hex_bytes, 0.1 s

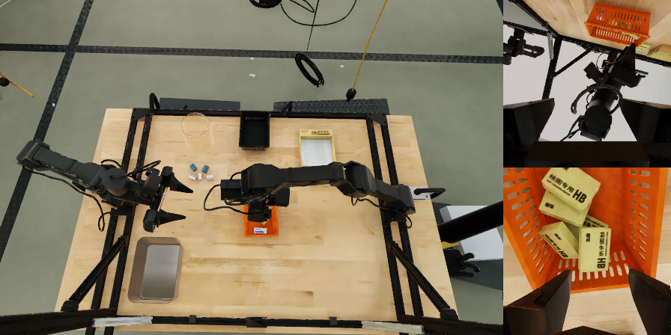R 25 925 302, 1 98 18, -99 -1 11, 41. L -181 808 242, 96 21 -17, 12 25 96, 80. Camera 1009, 0 92 40, 100 0 0

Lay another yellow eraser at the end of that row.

7FC80082C82283582F7DA800800800800800800000
